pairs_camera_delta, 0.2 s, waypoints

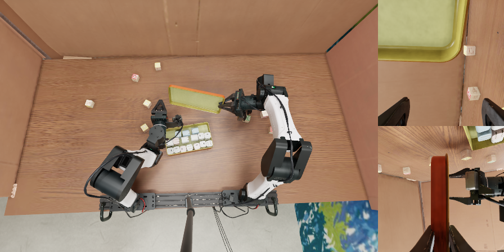R 137 -91 801, -88 0 47, -21 89 -40, 14. L -127 -91 861, 0 -92 40, -2 40 92, 59. Camera 932, 0 -29 -96

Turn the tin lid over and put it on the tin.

R: position x=+1 y=-1 z=+0 rotation rx=+0.3 ry=-0.1 rz=-0.2 grip=-14 | L: position x=-64 y=-4 z=-2 rotation rx=-0.5 ry=-1.5 rz=-6.1 grip=+1
